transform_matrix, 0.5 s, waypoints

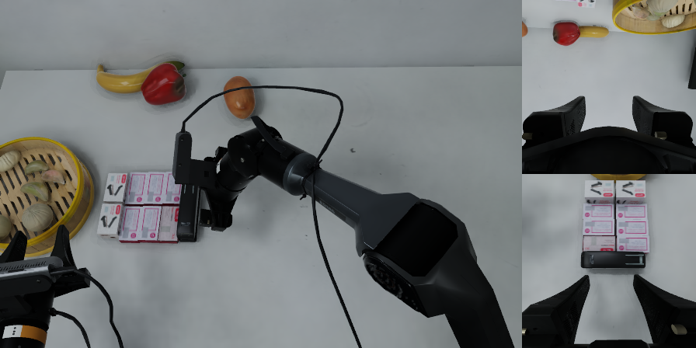R 312 133 56, -1 44 -90, 100 2 0, 70. L 191 334 214, 96 16 -24, -16 99 0, 52. Camera 3 2 830, 43 4 -90, 3 -100 -3
right matrix: -0.017 1.000 -0.009 0.312 0.899 0.019 0.437 0.133 0.437 -0.001 -0.899 0.056; gripper: 0.070
left matrix: -0.235 -0.160 0.959 0.191 -0.041 0.987 0.155 0.334 -0.971 -0.003 -0.239 0.214; gripper: 0.052

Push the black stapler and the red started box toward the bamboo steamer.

right matrix: -0.015 1.000 -0.014 0.313 0.853 0.020 0.521 0.121 0.521 -0.005 -0.853 0.114
left matrix: -0.235 -0.159 0.959 0.191 -0.042 0.987 0.153 0.334 -0.971 -0.005 -0.239 0.214
